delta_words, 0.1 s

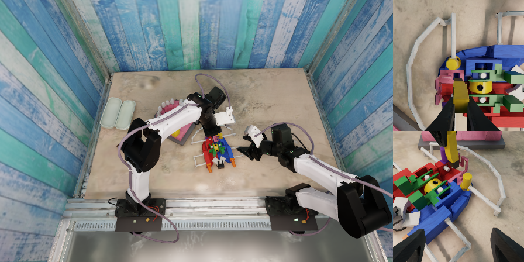R 179 833 419, -71 55 44, 52 -1 86, 59. L 65 813 467, 31 95 8, 23 1 -97, 12. Camera 924, -2 86 50, 100 2 0

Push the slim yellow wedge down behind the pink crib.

R right 0 open 1 L right 1 down 18 away 4 tipaway 0 close 12
